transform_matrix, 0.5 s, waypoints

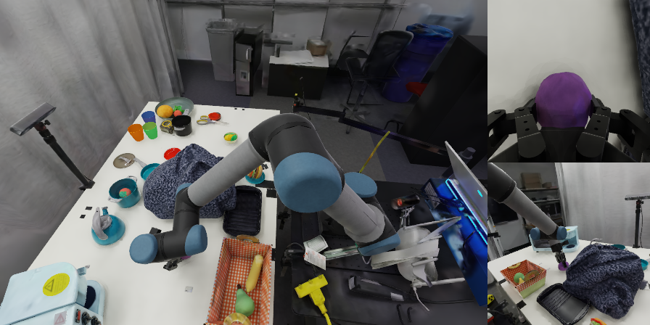R 584 188 36, -10 -39 -92, -24 -88 40, 54. Camera 316 527 910, 8 -68 -73, -99 -12 0
matrix: 0.966 -0.238 -0.097 0.584 -0.257 -0.884 -0.390 0.188 0.008 0.402 -0.916 0.036; gripper: 0.054

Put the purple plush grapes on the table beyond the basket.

matrix: 0.967 -0.235 -0.100 0.584 -0.256 -0.884 -0.392 0.185 0.003 0.405 -0.914 0.031; gripper: 0.014
